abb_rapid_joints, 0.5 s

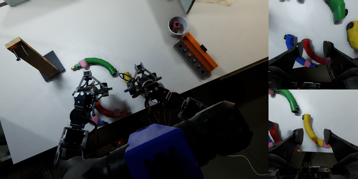R joints 0 16 -34 105 17 -38 -59, 246 -77 93, 49 9 -87, -4 -99 -12, 62. L joints -18 -24 41 90 -31 22 71, 288 120 74, 25 -8 -96, -26 -97 1, 60. Camera 93 12 919, 14 -6 -99, -41 -91 0
T_ROB_R: MoveAbsJ [-0.3,15.7,-33.6,105.4,16.8,-38.4,-58.6], vmax, fine, tool0;
T_ROB_R: g_MoveTo 61.5;
T_ROB_L: MoveAbsJ [-18.3,-23.5,41.1,90.0,-31.0,21.7,70.8], vmax, fine, tool0;
T_ROB_L: g_MoveTo 60.0;

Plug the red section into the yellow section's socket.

T_ROB_R: MoveAbsJ [19.2,-2.1,-29.7,77.5,5.0,-40.7,-75.5], vmax, fine, tool0;
T_ROB_R: g_MoveTo 61.2;
T_ROB_L: MoveAbsJ [-16.1,-27.8,38.8,90.0,-33.6,18.2,68.1], vmax, fine, tool0;
T_ROB_L: g_MoveTo 60.9;
